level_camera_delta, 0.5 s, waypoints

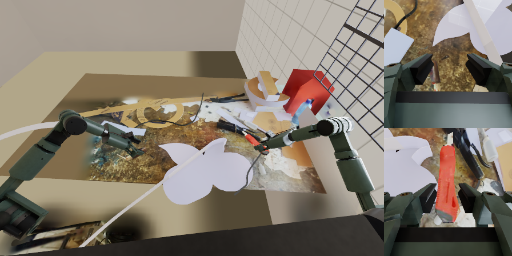R 353 696 494, -28 87 40, 82 0 57, 39. L -253 682 470, 49 84 22, 39 1 -92, 59. Base. Head -6 49. Camera 821, 0 75 66, 100 -1 0

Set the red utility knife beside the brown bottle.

R320492477501442501461 L568473484499519503501
